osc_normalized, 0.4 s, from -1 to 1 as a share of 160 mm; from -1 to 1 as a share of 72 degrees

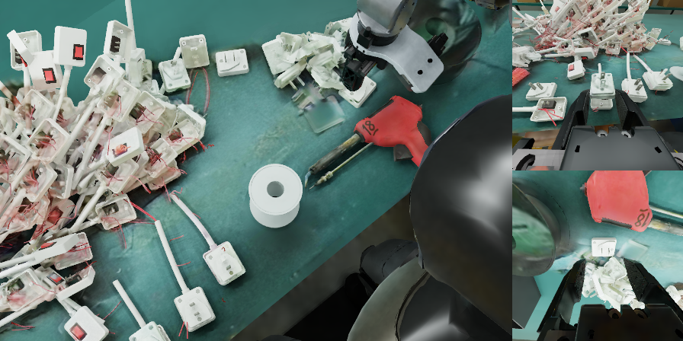R 286 -190 57, 1 -1 -100, -20 98 -1, 55. L 155 247 46, 92 -9 -38, -9 -100 2, 34. Camera 63 165 770, 27 -20 -94, -62 -78 -1

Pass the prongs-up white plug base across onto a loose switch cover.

[0.002, -0.002, 0.001, 0.000, 0.000, 0.000, -0.33, -0.003, -0.002, 0.001, 0.000, 0.000, 0.000, 0.41]
